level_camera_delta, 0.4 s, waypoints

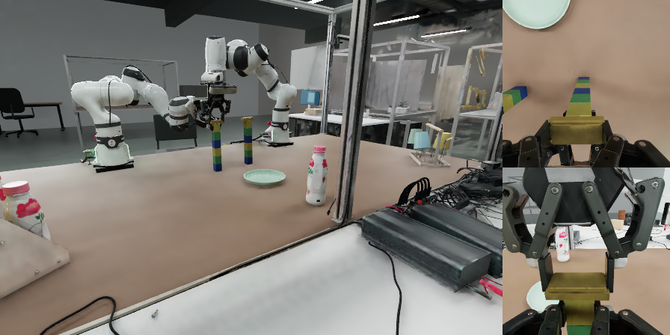R -167 177 1213, 51 27 -81, -85 0 -53, 32. L -164 147 1212, -4 100 7, -85 0 -53, 63. Camera 386, 0 29 96, 100 0 0

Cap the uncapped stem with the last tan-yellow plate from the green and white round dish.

R500503499502500501469 L500500500500500500525
